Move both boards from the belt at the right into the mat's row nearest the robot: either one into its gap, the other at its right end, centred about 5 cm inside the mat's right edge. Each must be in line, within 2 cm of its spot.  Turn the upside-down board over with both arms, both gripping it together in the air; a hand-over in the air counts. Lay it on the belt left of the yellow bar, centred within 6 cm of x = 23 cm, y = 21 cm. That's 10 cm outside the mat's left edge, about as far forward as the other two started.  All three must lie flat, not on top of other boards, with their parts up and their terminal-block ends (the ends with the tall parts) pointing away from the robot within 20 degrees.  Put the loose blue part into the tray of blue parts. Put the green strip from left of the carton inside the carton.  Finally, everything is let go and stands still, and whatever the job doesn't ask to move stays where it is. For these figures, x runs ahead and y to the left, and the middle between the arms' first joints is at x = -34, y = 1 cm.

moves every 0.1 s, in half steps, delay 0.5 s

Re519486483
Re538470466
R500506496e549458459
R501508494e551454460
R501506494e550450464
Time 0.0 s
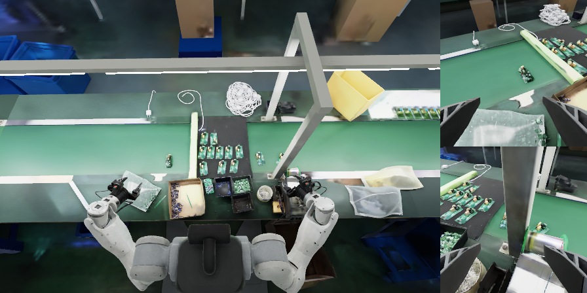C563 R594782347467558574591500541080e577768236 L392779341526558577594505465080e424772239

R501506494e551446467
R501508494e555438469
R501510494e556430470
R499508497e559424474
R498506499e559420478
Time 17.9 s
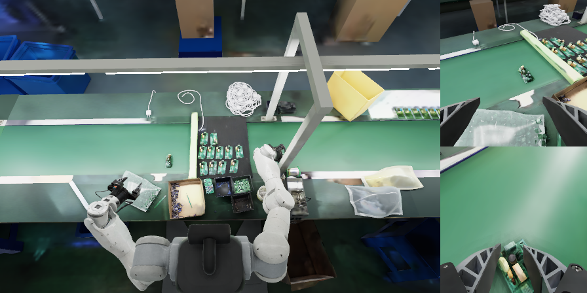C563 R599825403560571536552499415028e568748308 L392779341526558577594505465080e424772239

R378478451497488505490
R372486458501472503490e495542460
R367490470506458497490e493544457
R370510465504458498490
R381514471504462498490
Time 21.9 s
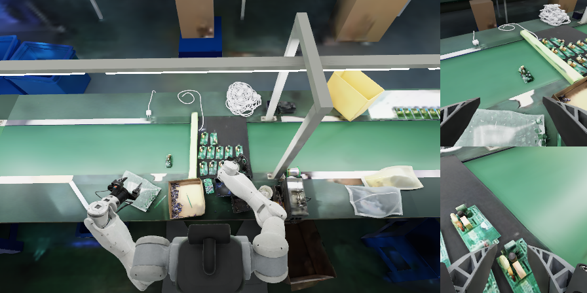C563 R539823390541571557581500442037e563762295 L392779341526558577594505465080e424772239

R491478439482456527500
R487482430484458521500
R486482425482460515500
R466492407482466503510
R456496396483472493510
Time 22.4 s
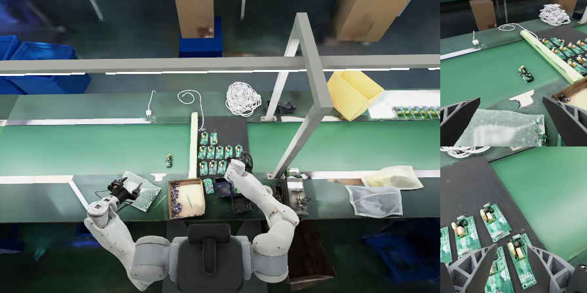C563 R533808382512582557593510466037e577760289 L392779341526558577594505465080e424772239

R435504384482472492513
R433502388483472493508
R429504387483470493513
R429506387482470492509e489492531
R439512398489482487506e499458566
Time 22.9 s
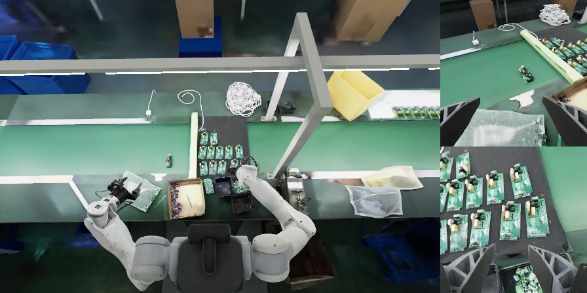C563 R524805360487590541599516496046e589757282 L392779341526558577594505465080e424772239

R457512422502492480500
R477506457507496483500
R482498483509498489500
R489494498506498494500
R494492506
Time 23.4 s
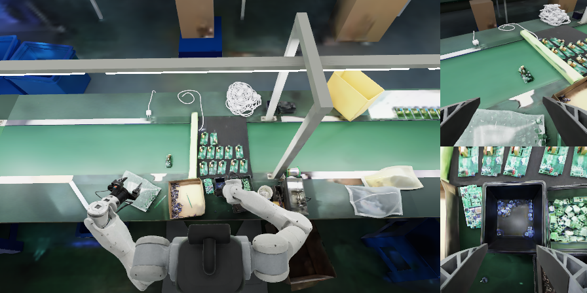C563 R507809329488597522598509515062e586756286 L392779341526558577594505465080e424772239

R499494509
hold
hold
hold
R499504497500500500496
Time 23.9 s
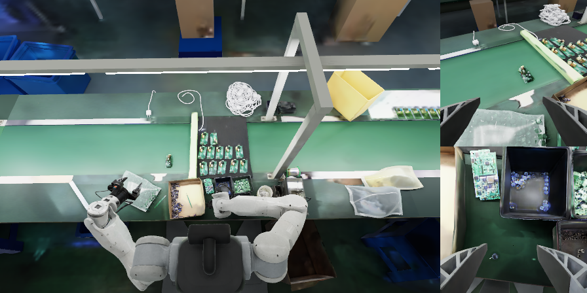C563 R503811322496597525599500517063e583747300 L392779341526558577594505465080e424772239

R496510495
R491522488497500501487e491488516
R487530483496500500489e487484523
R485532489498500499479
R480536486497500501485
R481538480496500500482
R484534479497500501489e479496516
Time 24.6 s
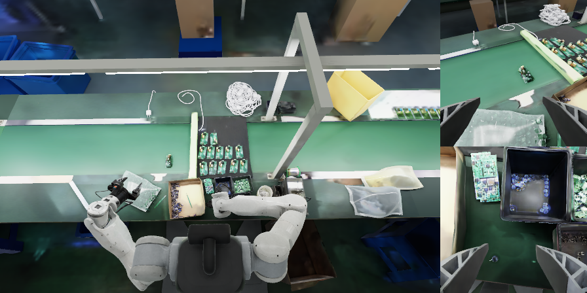C563 R502814320496597524599500517055e582747301 L392779341526558577594505465080e424772239

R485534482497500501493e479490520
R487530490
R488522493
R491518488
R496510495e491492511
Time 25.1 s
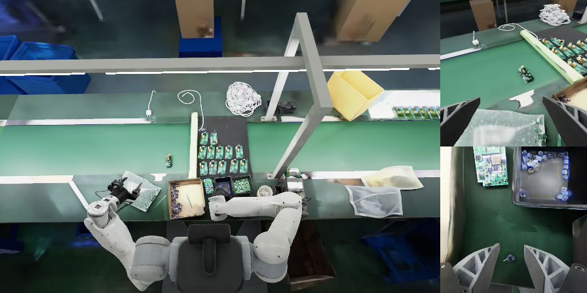C563 R499823315496598521599500516026e578747303 L392779341526558577594505465080e424772239

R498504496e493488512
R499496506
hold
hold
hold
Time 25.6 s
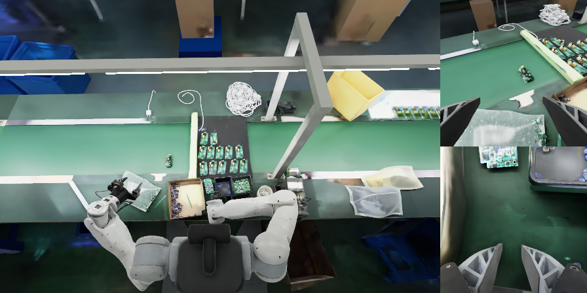C563 R497828313497598521599500517025e575747305 L392779341526558577594505465080e424772239

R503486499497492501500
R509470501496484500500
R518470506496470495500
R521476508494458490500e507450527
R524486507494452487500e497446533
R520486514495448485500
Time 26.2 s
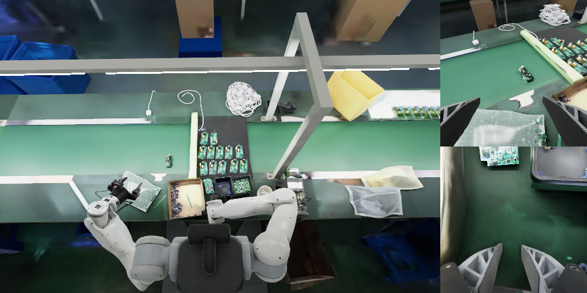C563 R497827313496598520598500519025e575744308 L392779341526558577594505465080e424772239

R520490509493446484500
R519494507493446484500
R522496506493446484500
R521496508493446484500
R521494508493446484500e472454528
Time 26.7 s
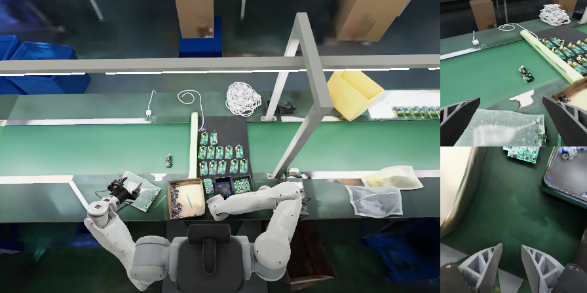C563 R502822312499599511583495555025e576736312 L392779341526558577594505465080e424772239

R520494505493446484500e468450528
R521490512495444485500
R517492510493444484500
R519494511494444483500e402388538
R517490523497442485500e397396526
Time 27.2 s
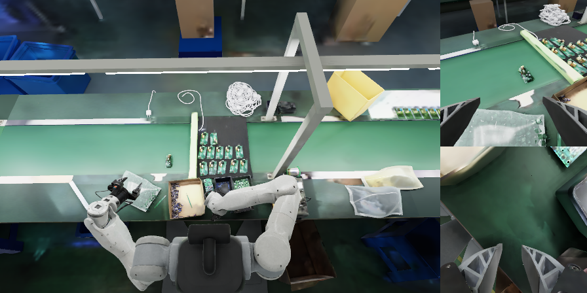C563 R507822311508600504550492586025e572728317 L392779341526558577594505465080e424772239

R515492522500452488500
R514498515500462488500
R525518505501474491500e458478501
R531532506501482494500e458484501
R524526507502490497500
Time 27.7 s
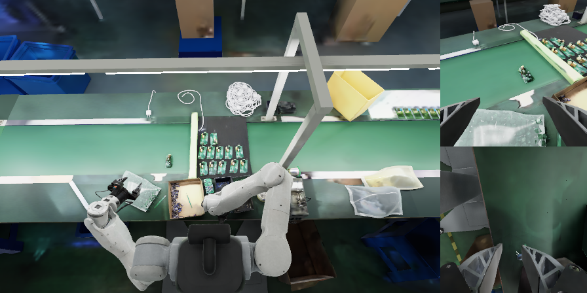C563 R514822310521598501497499600025e557710325 L392779341526558577594505465080e424772239

R510520506
R503514502e478494499
R501506498e478490499
R497498505
R496498502
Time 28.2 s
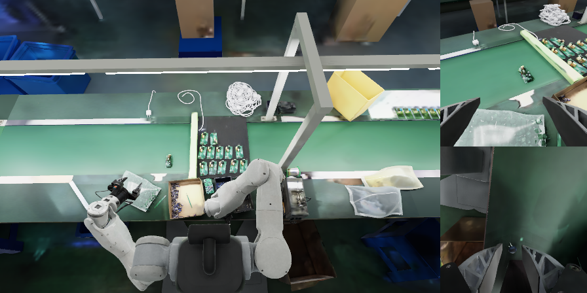C563 R519826312527596506476500597025e546702326 L392779341526558577594505465080e424772239

hold
hold
R497500501500498500482
R496500500500498500482
R497500501500500500491e476486498
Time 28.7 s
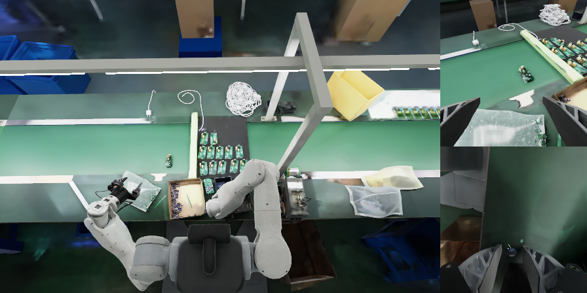C563 R520828313527596507475500597025e543702326 L392779341526558577594505465080e424772239

Re479486497
hold
hold
hold
hold
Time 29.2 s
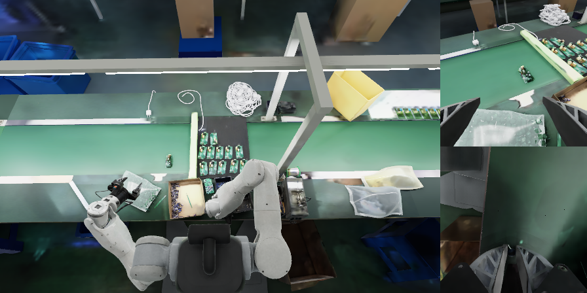C563 R520828312527596507475500597010e542702326 L392779341526558577594505465080e424772239

hold
hold
hold
hold
hold
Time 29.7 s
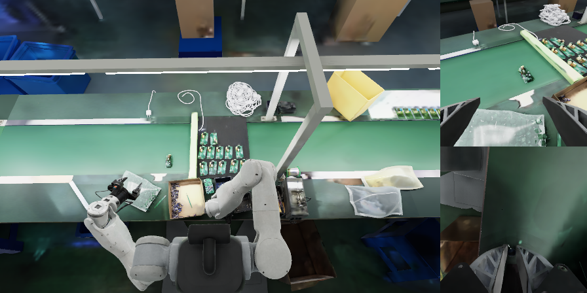C563 R519828313527596507475500597010e540700325 L392779341526558577594505465080e424772239

R492482498499504502490
R483462497499510502490
R476440502501524505490e501440491
R473428507502536508490e505426487
R475428523505546512490
R477438528505554515490
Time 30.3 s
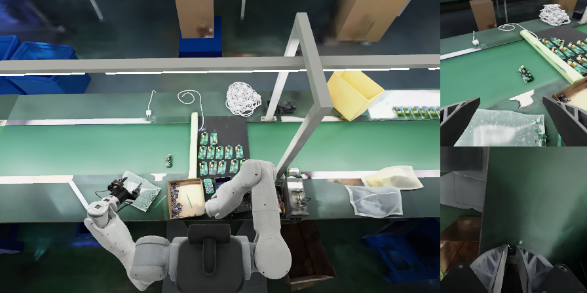C563 R519827312527596507475500597010e540699325 L392779341526558577594505465080e424772239

R485452538505558515504e542454487
R484462544505558515500e536462486
R491476555512558511490
R495486557514560512490
R497494558514558512504
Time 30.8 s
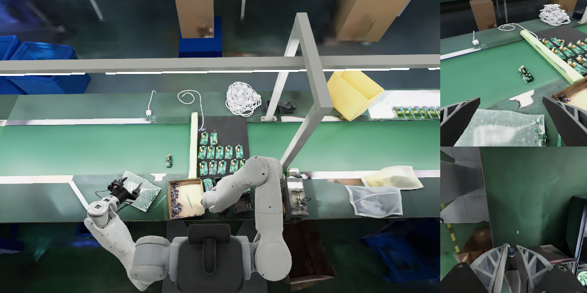C563 R514813312521598499506500600010e543687323 L392779341526558577594505465080e424772239

R496496563515558511500
R497498561513558510490
R497500561512558511490e540524502
R498504556512558511504e546534504
R496508551511560513500
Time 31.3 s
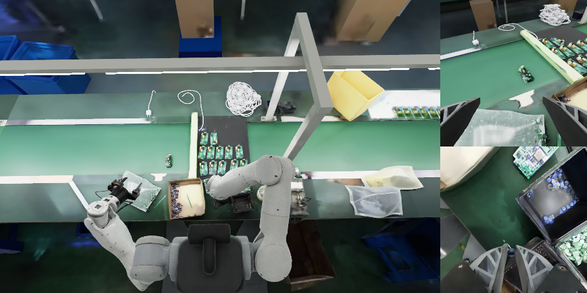C563 R510807323508600499556497583010e552681321 L392779341526558577594505465080e424772239

R498524540507552511490
R498536536507542508490
R499566518502524504504e518580513
R500590504499510502500e513600514
R502588489495506501490
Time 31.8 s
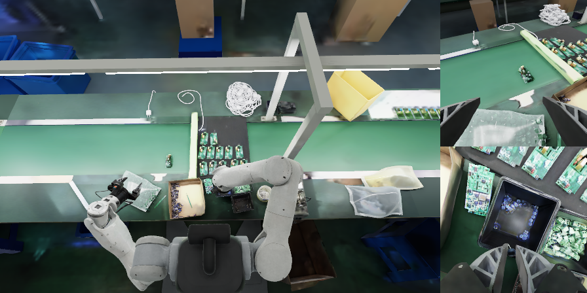C563 R509806341499599511593497537010e560687321 L392779341526558577594505465080e424772239

R503566488
R500532493498502499514
R501512494500502500512e510522499
R499502497500500500509e513514498
R500502496
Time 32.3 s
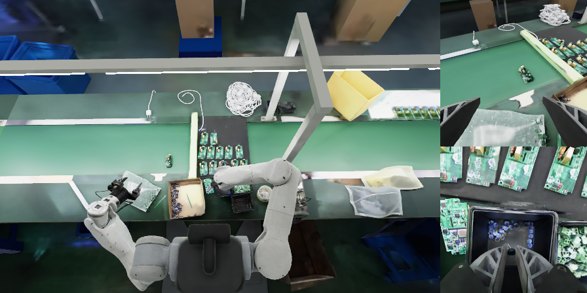C563 R509821347498599514599500517010e563700323 L392779341526558577594505465080e424772239

R500502496
hold
hold
R500484500
R500466500
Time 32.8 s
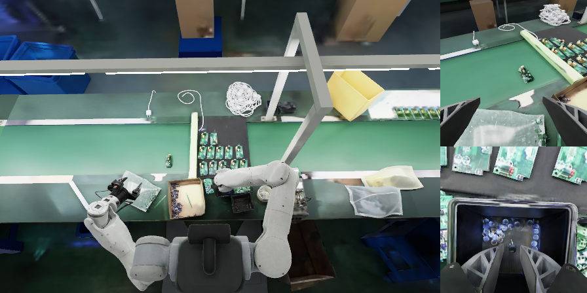C563 R509825346498599514599499517021e563705324 L392779341526558577594505465080e424772239

R496434507
R492410509e537466487
R465416528498498503507e517484494
R443440539492496507507
R426472545486492508519
R411490546483488509516
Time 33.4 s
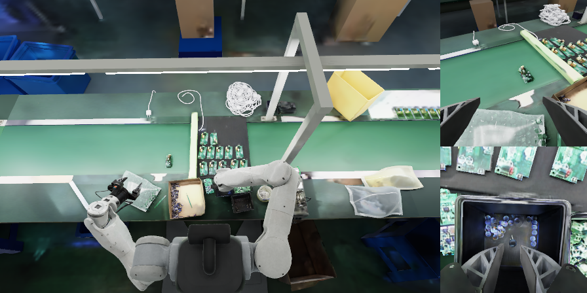C563 R508819345499599513599499517021e564703323 L392779341526558577594505465080e424772239

R420510535484490507517e442564513
R433522524487492506509e452572507
R464542502491496504505
R484544495
R492526493
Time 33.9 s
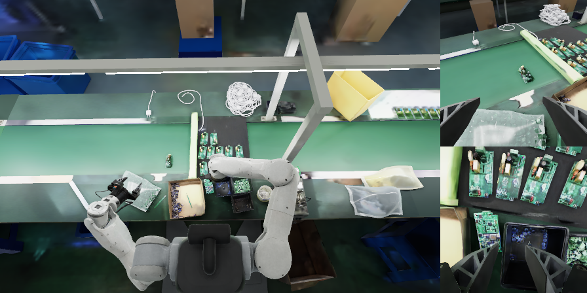C563 R495806354493600503597506522041e561702324 L392779341526558577594505465080e424772239

R498510496e501518498
Re504512498
R499502497
R503504499
hold
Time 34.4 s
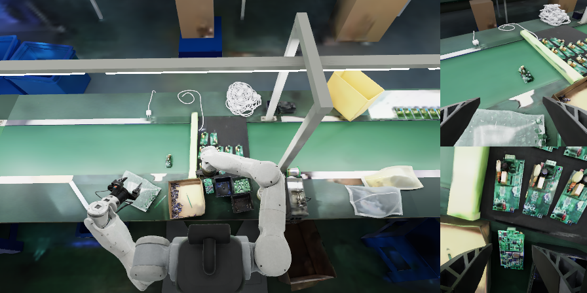C563 R486812357490599498596510525050e553712325 L392779341526558577594505465080e424772239

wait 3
R500504500500492500500
R500508500500482500500
R497530498500484500500
R493550496500492500500
R493552492
R493542492
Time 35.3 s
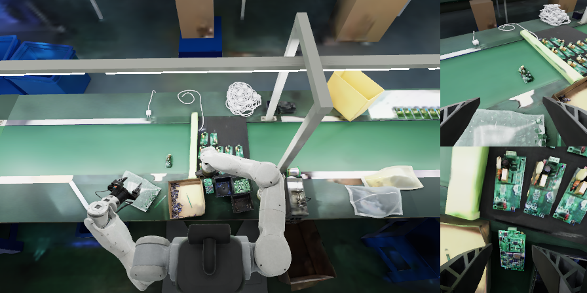C563 R486813357490599497596510527050e552715325 L392779341526558577594505465080e424772239

R492532493
R494528494
R494516494498498499483
R498506496498498499483
R497500498500500500488
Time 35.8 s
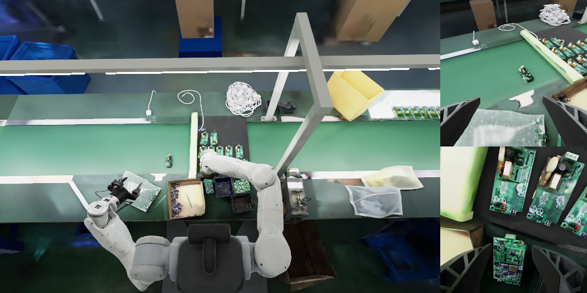C563 R485822358490599497593510534050e549719324 L392779341526558577594505465080e424772239

R497500498500500500488
R497500498500500500488
hold
hold
hold
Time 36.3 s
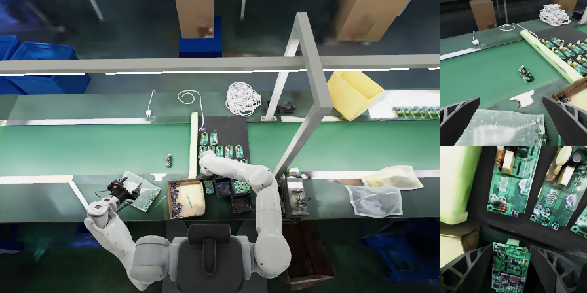C563 R485825357491600496593510535046e548722324 L392779341526558577594505465080e424772239

R502486501
R504472505500502500490
R505460512502504501490 Le481488477
R505454515501506503490 Le474484469
R502452513501506503490 L500506496
R499452513502506501490
R490446513503504502490
R488438514504504505490 Le473480471
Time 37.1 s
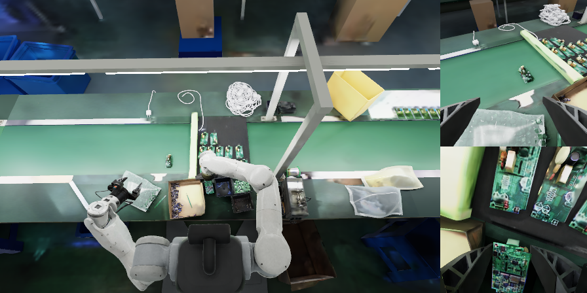C563 R485821357491600496594510534046e549719324 L392778342526557578594505466080e424771238

R485448514508498530490e568500491 L518500506500504493500e466478471
R485460514512492551490e610522478 L537506508495510488500
R500472507510494559490 L569498524498520476500
R500470504511494562490 L596492534499526465500
R496462507511492564490 L612492541497530457495e464490535
